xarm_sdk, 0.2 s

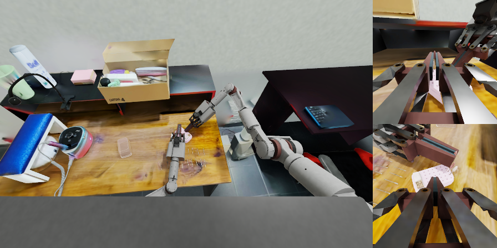R 584 -13 43, -31 63 -71, 90 44 1, 0. L 582 30 70, 100 -8 -5, -8 -100 1, 4. Base. Head 0 55. Camera 114 -3 765, 58 -1 -82, 0 -100 1
right.set_servo_cartesian([584.1, -13.3, 43.0, 179.6, -44.9, 116.6])
right.set_gripper_position(0)
left.set_servo_cartesian([582.5, 30.0, 69.8, 166.4, -87.1, 9.2])
left.set_gripper_position(45)
base.move(0.0, 0.0, 0.0)
head.move(0.0, 54.9)

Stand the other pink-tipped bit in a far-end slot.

right.set_servo_cartesian([582.1, -13.7, 40.3, 179.7, -44.5, 116.8])
left.set_servo_cartesian([582.0, 30.0, 69.2, 160.5, -86.9, 15.0])
left.set_gripper_position(32)
base.move(-0.2, 0.1, 0.0)
head.move(0.0, 54.8)
